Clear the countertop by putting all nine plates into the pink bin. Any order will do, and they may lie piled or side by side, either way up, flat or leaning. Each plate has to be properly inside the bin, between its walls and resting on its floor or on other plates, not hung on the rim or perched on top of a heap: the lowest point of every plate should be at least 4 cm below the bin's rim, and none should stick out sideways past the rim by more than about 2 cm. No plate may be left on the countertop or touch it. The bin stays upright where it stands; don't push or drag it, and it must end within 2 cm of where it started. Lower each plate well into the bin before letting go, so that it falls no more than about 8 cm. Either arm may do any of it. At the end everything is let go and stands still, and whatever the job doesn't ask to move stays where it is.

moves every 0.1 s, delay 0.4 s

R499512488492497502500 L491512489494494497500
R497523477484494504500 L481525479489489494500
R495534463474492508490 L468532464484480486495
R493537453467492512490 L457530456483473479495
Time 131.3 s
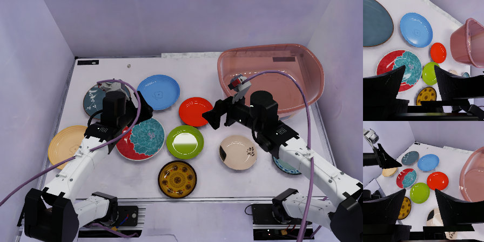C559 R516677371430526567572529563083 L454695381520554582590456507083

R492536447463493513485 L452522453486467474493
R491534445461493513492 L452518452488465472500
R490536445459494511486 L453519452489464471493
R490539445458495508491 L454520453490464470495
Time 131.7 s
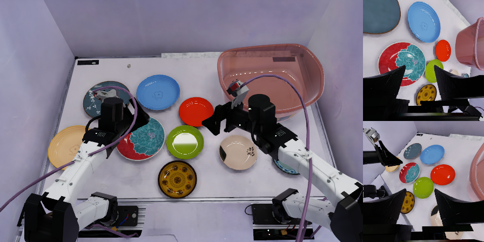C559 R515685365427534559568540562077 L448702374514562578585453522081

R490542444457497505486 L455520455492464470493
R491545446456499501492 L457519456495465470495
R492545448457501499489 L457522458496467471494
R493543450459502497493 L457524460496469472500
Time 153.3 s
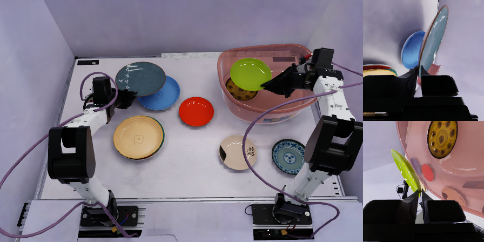C559 R567686401440559555541581458007 L442709412520560577514420558008

R498497500
R502504512503500498494 L512502499504505498492
R506510523505501496494 L523503499508510496492
R509530538505502495494 L535507501506514498492
R510550549502503494494 L543509504502518500492
R506571551498503495494 L537514502493516504492
R500581549495503496494 L527516499486512507492
R495574539495503496494 L514509501487508508492
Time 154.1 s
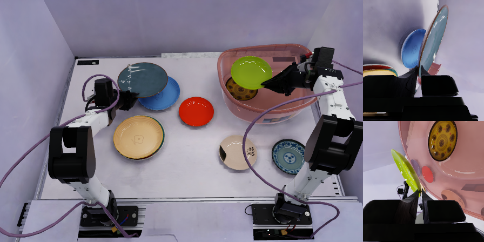C559 R568687404442558557542581460007 L445710411523558578515419556008

R494563531495502496494 L506507501489504508492
R495544522496502496494 L500510498490502507532
R496530517498501497494 L497512495490501506532
R496520512498501498534 L495516491489501505529
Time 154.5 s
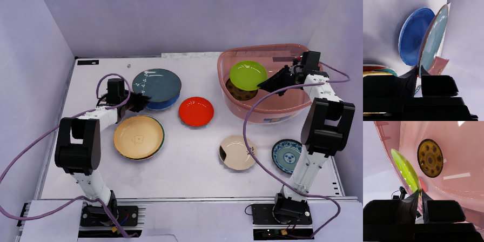C559 R570709417446563555545578456007 L457717411532564570524423559008

R495515508497501499534 L494521488488501505500
R494516503496501500529 L490517475490502504500
R494518499494501500500 L486511463492502502500
R501512481493499501500 L476502455495502505500
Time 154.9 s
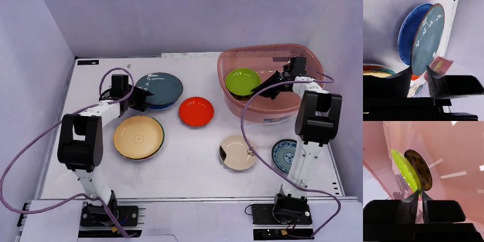C559 R569723423448568553548574452009 L458718411530570565528428564038

R508505465492497502500 L467492451498501508500
R508491459497490499500 L450476463505501515511
R506476455502484496500 L438473468508501522511
R491454463513473488505 L429478469508501526517
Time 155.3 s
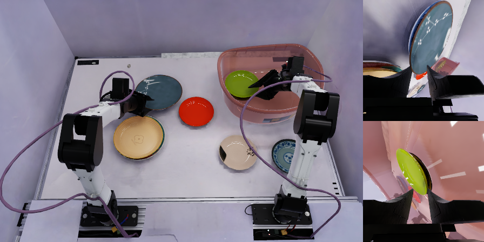C559 R568725425449568552548573452039 L456723405529575559530434569040

R474440468522464483505 L426483467506501529510
R462437469526459479506 L426489463503501530515
R456437470529457476500 L427492462501501530510
R457442468529457475505 L428493461498501531515
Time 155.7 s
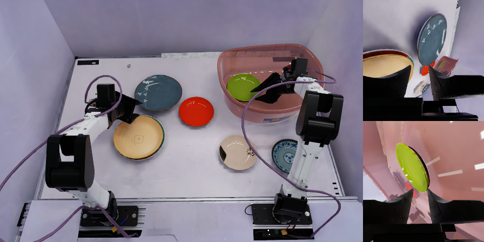C559 R570723418447570548554572456040 L443714397521571567537431562051

R464450468529459473500 L428494461496501531510
R466460468529460473506 L428489463495500532513
R464467467530460473500 L428484465494499533507
R457478467532459473506 L434482468493498530505
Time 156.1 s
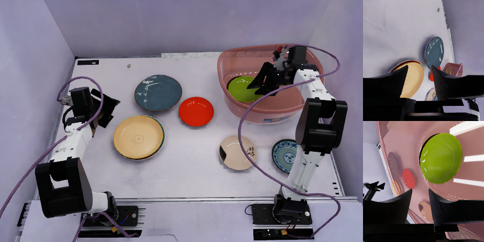C559 R560704412444568547576565498047 L421705391501564577552435555069

R454487469534459473500 L439478472493498528500
R452500468534459474505 L453481479494499522500
R452508470535460475500 L466485483494499516500
R452515472536461476505 L484491492497501509500
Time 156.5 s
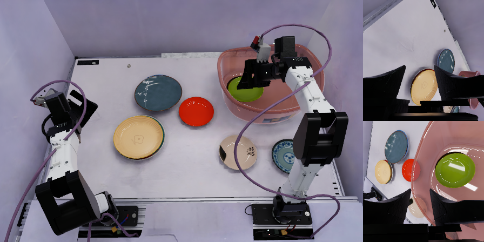C559 R547690405441567545579538547053 L398699384479559578567450556082

R452518473538462477500 L494492501500503504500
R452519474539463479506 L497493502
R452519476540464480500 L497493501
R451519477540465481505 L497494500
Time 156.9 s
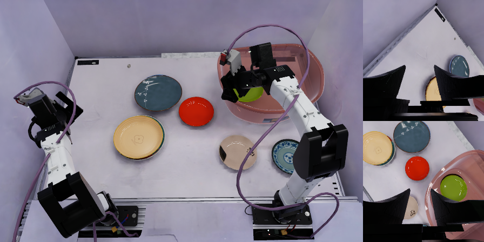C559 R529688394437566541555500584059 L385695379466556576573466559082

R450519478541465482500 L497496499
R450527477539465482500 L497496499
R450536477537465482500 L497496499
R450536477537465483500 L497496499
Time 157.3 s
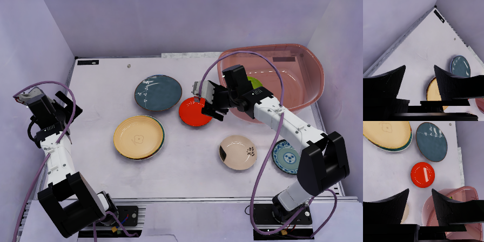C559 R510696381434566536509459591065 L384694380466554577575466557082

R449539476537465483500 L497496499
R456539475534468484500 L497496499
R461535476531471486500 L497496499
R474529483523479489500 L497496499
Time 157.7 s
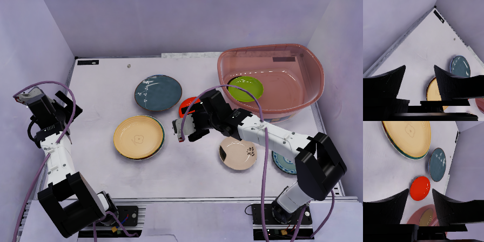C559 R494702373430564533473435571067 L384694380466554577575466557082

R484526488516485491500 L497497498
R493512495508492496500 L498500497
R497501497503496500500 L500504497
R501501498 L501505497497500499500
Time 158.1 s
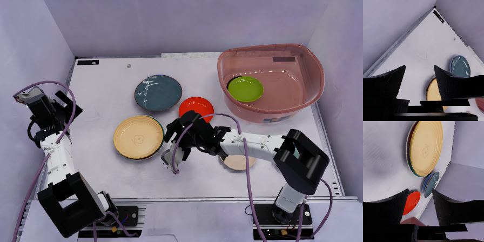C559 R479712364429564528445424535067 L384694380466554577575466557082

R501502497 L501505497497500499500
R501503497 L501505497497500498500
R501503496 L501505497497499498500
R501503496 L501505497497499498500
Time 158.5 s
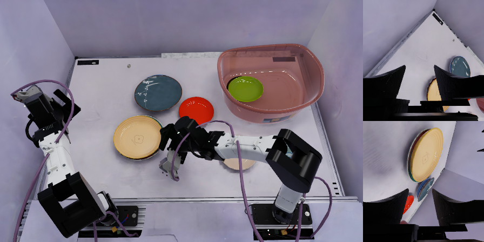C559 R475713362428563527441423522067 L383692380465553578576467556082

R501503497 L501505497
R501503496 L501505497
R501503496 L501505497
R501503496 L501505497
R501503497 L501504497
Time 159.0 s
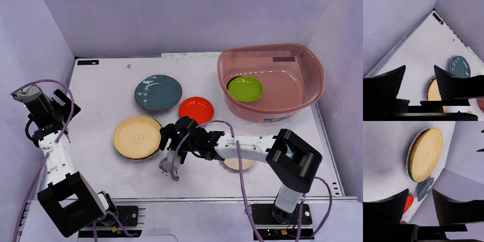C559 R475713362427563527441422522067 L383692380466553577576467556082

R501503497 L501503498
R501503497 L501503498
R502503497 L500503498
R502503497 L501503498
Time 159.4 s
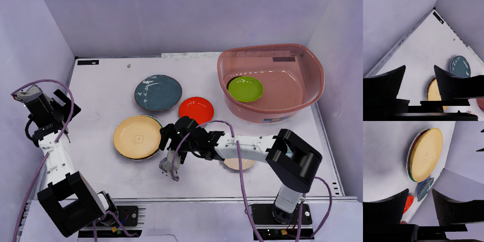C559 R475712362427563527441422522067 L383692380466554577576467556082

R502503497 L501503498
R502503497 L501503498
R502503497 L500503498
R502503497 L500503498
R502504498 L500502498
R502503498 L500502499
L500502499
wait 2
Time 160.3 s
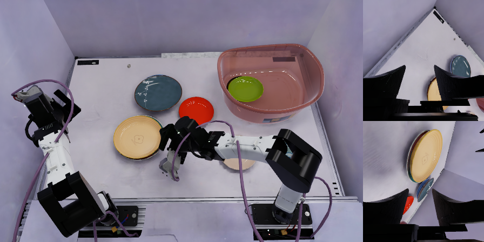C559 R475713362427563526441422522067 L383693380466554577576467557082

L500502499
hold
hold
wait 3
R500512500500501499500
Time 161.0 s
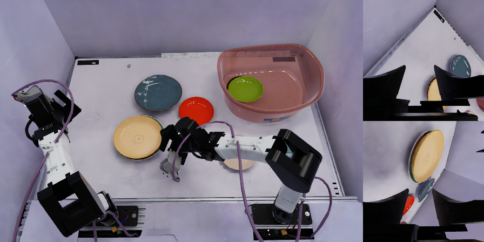C559 R475714361427563526440423522067 L384693380466555576576468557082

R501527500
R497536502
R494543504
R483536510500503499500
R476525514502504501500
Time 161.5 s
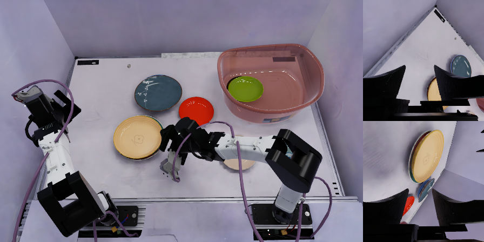C559 R475714361427563526441422522067 L383693379466555576575468557082

R471518515502504502495
R467513517502504503495
R467512518501504502489
R469516516500504501492
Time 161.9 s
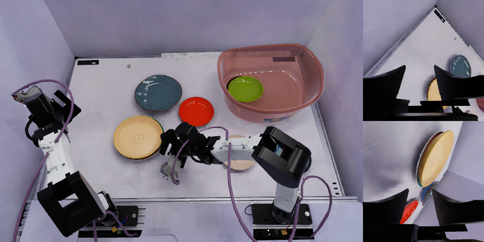C559 R474724362428564526440423522067 L383693379466555576575468557082

R474519513499504500490
R479521510498504499495
R487518507498504498500
R492514506498503499500
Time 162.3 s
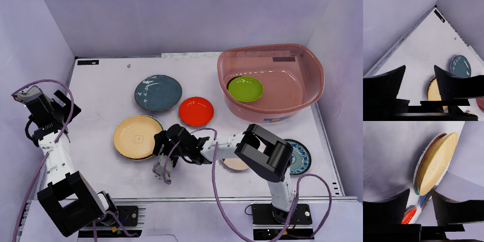C559 R466728365427563527441422521058 L383693379466555576575467557082

R498513503498503498460
R499512502497502497460
R500512502497502497462
R500511502497501497481
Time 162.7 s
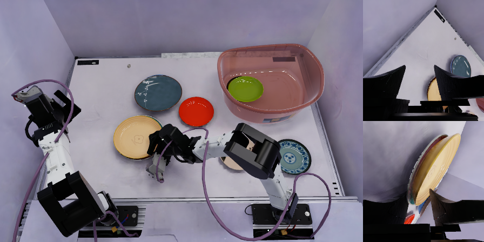C559 R460731367427562528441422520051 L383693379466555576575467557082

R501492500500503500481
R502474498503505504481
R509444492506509510490
R516414487509513516490
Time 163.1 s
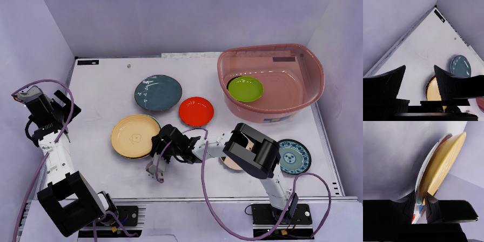C559 R460732367427563528441422521020 L383693379466555576575467557082

R531401486509519518490
R540397489508524519490
R556406504507530517490
R568421516504535513490
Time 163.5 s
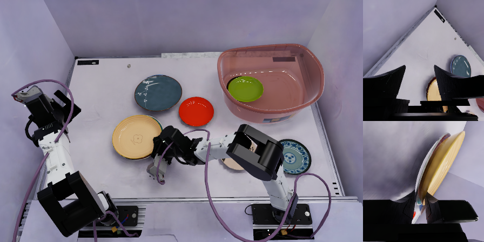C559 R465727363428562531442422522020 L383693379466555576575467557082

R573427531503538511490
R575428541502540510490
R579433547502541509490
R580433549502541508490
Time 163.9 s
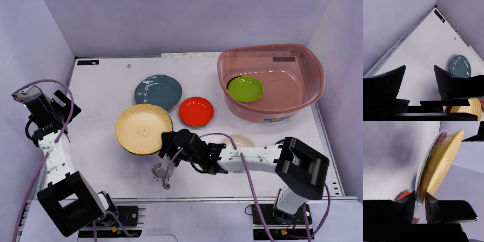C559 R475701357426549545457413523019 L383693379466555576575467557082

R580433545503540508490
R580435541504540508490
R581445541504540507490
R582455541503541505490
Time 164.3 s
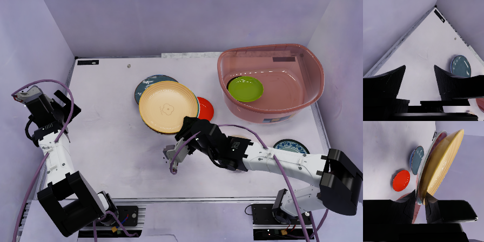C559 R496685365442546567470411534019 L383693379466555576575467557082

R582469543502542503490
R582479545501542502490
R581489545501542502490
R581496544500541502490
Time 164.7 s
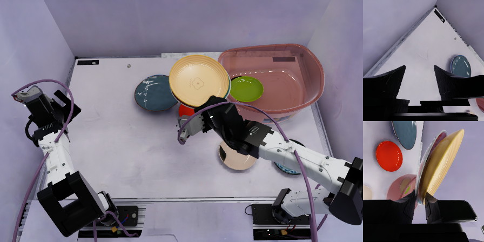C559 R518671377466545583485410542019 L383693379466555576575467557082

R575499539501538502490
R568498536502535502490
R550495528504527502490
R536494522505521501490
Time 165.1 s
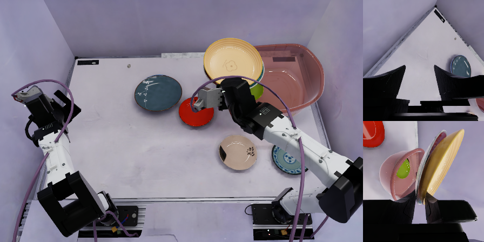C559 R542669390498548588501412548019 L383693379466555576575467557082

R515506508498510500490
R502518500492502500490
R499514499494501500490
R499507502497501501490
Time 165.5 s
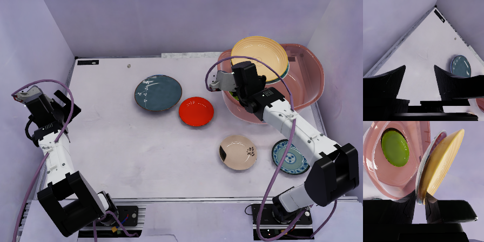C559 R561675399522553582514415551019 L383693379466555576575467557082

R501501504500503500490
R503499505501504500490
R503498506502505500490
R504497506503505500490
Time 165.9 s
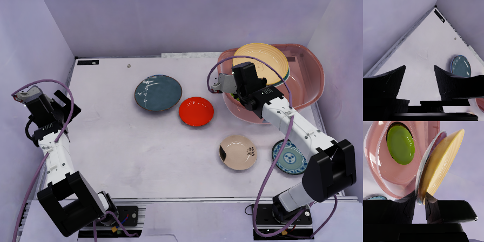C559 R562680398522560577514420558019 L383693379466555576575467557082

R504496507503505500490
R504496507503505499490
R504496507503505499490
R504496507503505499490
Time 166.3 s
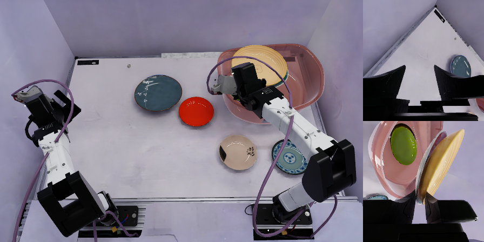C559 R561681397521561576514421559019 L383693379466555576575467557082

R504496507503505499490
R504496507503505499490
R504495506503505499490
R504491505504505500490
R504487505505504500490
R503485504506503500490
R503486504505503500490
